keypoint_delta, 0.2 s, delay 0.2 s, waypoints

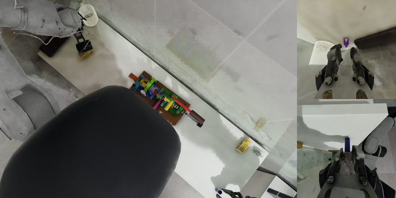R 306 951 -229, -46 79 40, -66 0 -75, 26. L -356 948 519, -18 91 37, -91 -2 -40, 24. Camera 994, 0 98 18, 100 0 0

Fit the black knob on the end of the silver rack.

R500500501483501480517501518 L500500500496500498504500502
